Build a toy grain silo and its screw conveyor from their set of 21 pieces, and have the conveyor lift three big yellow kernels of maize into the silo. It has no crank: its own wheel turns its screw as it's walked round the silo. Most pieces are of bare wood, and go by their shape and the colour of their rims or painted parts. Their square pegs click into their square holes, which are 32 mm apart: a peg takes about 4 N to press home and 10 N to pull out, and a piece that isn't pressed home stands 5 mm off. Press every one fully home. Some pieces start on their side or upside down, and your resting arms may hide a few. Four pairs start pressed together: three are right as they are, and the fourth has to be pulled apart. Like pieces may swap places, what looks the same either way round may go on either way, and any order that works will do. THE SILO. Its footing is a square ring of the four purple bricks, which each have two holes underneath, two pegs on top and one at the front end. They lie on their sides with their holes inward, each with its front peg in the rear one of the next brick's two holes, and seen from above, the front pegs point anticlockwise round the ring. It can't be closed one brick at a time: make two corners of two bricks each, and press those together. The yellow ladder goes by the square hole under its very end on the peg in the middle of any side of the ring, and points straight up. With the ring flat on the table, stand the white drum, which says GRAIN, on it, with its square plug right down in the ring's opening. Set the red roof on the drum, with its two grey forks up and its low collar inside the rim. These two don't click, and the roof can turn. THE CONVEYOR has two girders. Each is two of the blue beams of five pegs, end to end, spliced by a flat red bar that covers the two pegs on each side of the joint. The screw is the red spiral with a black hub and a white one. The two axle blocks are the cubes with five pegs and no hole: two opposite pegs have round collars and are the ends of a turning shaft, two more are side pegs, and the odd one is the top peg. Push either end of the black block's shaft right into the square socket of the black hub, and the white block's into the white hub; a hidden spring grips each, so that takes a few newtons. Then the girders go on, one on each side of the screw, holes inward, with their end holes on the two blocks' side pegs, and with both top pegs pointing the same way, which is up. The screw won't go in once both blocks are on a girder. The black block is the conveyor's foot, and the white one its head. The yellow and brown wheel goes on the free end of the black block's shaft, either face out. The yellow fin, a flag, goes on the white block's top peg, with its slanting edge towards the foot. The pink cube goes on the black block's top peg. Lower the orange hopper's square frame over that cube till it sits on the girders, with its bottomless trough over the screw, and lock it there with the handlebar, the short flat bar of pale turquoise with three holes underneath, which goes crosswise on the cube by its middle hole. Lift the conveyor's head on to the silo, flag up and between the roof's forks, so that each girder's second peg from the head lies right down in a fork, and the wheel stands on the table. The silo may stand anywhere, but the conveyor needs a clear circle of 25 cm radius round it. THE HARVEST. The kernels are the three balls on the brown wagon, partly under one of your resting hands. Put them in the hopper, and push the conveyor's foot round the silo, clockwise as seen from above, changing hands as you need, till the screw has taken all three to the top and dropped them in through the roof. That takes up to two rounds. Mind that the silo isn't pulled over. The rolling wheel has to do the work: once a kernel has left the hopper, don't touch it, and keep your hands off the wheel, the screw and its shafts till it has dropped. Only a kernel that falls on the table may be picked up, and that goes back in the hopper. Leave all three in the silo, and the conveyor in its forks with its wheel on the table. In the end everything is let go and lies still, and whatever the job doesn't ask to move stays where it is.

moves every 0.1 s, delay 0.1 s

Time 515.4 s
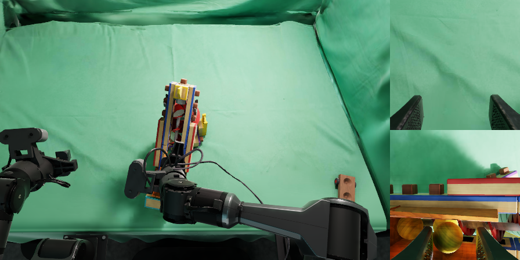C568 R486683298483586549517454587032 L419668303492579560599502511043

L500501500500500500466
L500500500500500500482
hold
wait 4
R502489494 L503484501507502500500
R505477490500501501500 L505467502513504500500
